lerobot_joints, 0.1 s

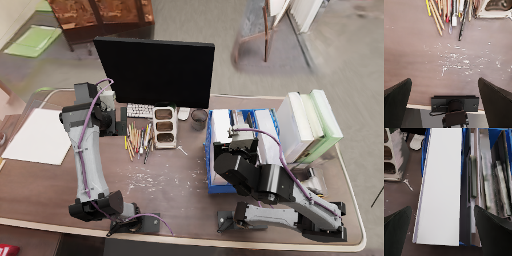R joints 68 51 81 -75 58 37, 176 -144 363, 93 5 -38, 7 -100 4, 81. L joints 12 85 110 -86 6 9, 275 275 319, 48 -1 -88, 1 -100 2, 87. Camera -127 -7 976, 54 -2 -84, -3 -100 0
{"right_j1.pos": 68.4, "right_j2.pos": 50.6, "right_j3.pos": 81.2, "right_j4.pos": -74.9, "right_j5.pos": 57.6, "right_j6.pos": 37.1, "right_grip.pos": 93, "left_j1.pos": 11.5, "left_j2.pos": 84.9, "left_j3.pos": 109.5, "left_j4.pos": -86.3, "left_j5.pos": 6.1, "left_j6.pos": 9.1, "left_grip.pos": 100}

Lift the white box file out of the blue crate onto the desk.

{"right_j1.pos": 74.0, "right_j2.pos": 52.6, "right_j3.pos": 81.3, "right_j4.pos": -79.9, "right_j5.pos": 65.3, "right_j6.pos": 48.0, "right_grip.pos": 92, "left_j1.pos": 11.5, "left_j2.pos": 84.9, "left_j3.pos": 109.5, "left_j4.pos": -86.3, "left_j5.pos": 6.1, "left_j6.pos": 9.1, "left_grip.pos": 100}
